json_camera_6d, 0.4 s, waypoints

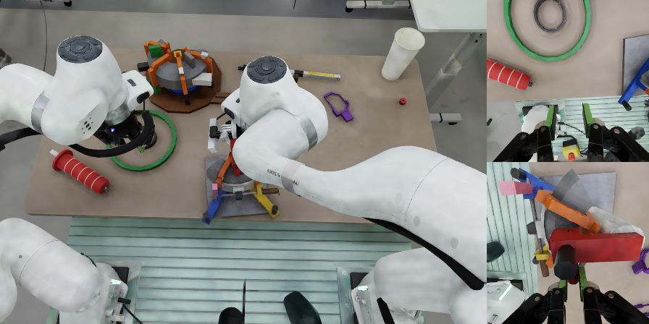R 33 -5 960, -2 44 90, -10 -89 44, 14. L -267 -35 933, -2 44 90, 100 3 0, 40. Camera 1036, 1 -44 -90
{"right": {"position": [0.033, -0.005, 0.960], "rotation": [-0.995, 0.077, -0.061, -0.096, -0.895, 0.436], "gripper": 0.014}, "left": {"position": [-0.267, -0.035, 0.933], "rotation": [0.024, -0.899, 0.436, 1.000, 0.028, 0.004], "gripper": 0.040}}

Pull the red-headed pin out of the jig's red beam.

{"right": {"position": [0.086, -0.023, 0.973], "rotation": [-1.000, -0.020, -0.010, 0.013, -0.900, 0.436], "gripper": 0.000}, "left": {"position": [-0.267, -0.035, 0.933], "rotation": [0.023, -0.899, 0.436, 1.000, 0.028, 0.004], "gripper": 0.041}}
